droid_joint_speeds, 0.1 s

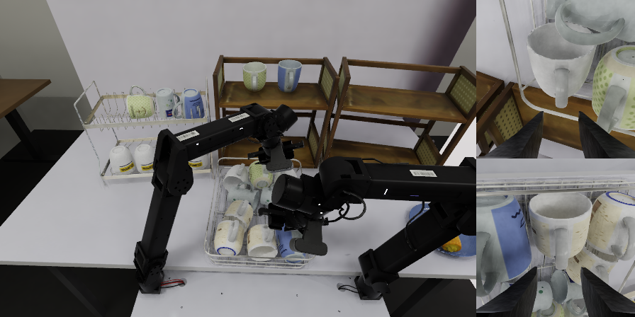R joints 86 72 71 -69 15 -97, 62 -44 156, 27 32 -91, -6 95 32, 38. L joints -51 115 112 -59 -5 130, 317 -70 153, 35 -32 -88, 6 95 -32, 34. Camera -322 50 704, 76 2 -65, 2 -100 0

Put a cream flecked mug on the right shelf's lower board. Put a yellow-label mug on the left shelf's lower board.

[-0.09, 0.10, -0.23, 0.34, -0.02, -0.12, 0.57, 0.02, 0.14, -0.09, 0.22, 0.00, 0.01, 0.61]
